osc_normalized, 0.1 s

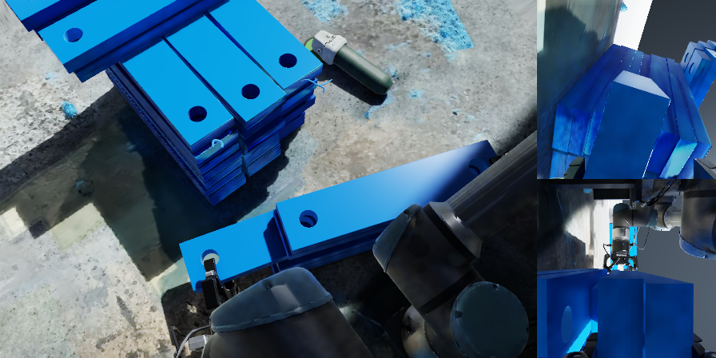R 203 -654 181, 28 96 1, 0 -1 100, 69. L 381 -31 143, 93 -37 -1, 12 27 96, 88. Camera 121 13 1100, 34 -24 -91, -57 -82 0

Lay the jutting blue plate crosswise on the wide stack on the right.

[0.004, 0.008, 0.001, 0.010, -0.007, -0.001, 0.36, 0.000, 0.000, 0.000, 0.000, 0.000, 0.000, -1.00]
